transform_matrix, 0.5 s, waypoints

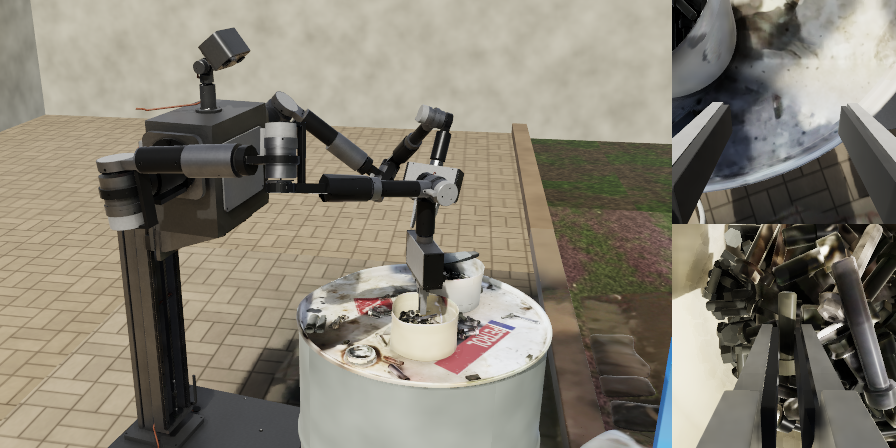R 603 -151 86, 1 0 -100, 48 -88 0, 6. L 511 209 152, -9 -49 -87, -98 18 0, 44. Camera 945 -1680 856, -32 88 -34, 94 34 0
right matrix: 0.876 0.483 0.005 0.603 0.483 -0.876 -0.003 -0.151 0.003 0.005 -1.000 0.086; gripper: 0.006
left matrix: -0.154 -0.984 -0.087 0.511 -0.853 0.177 -0.492 0.209 0.499 -0.001 -0.866 0.152; gripper: 0.044

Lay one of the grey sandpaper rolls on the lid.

right matrix: 0.873 0.488 0.007 0.603 0.488 -0.873 -0.001 -0.151 0.005 0.004 -1.000 0.136; gripper: 0.022
left matrix: -0.154 -0.984 -0.088 0.511 -0.853 0.177 -0.491 0.209 0.499 -0.001 -0.867 0.152; gripper: 0.043
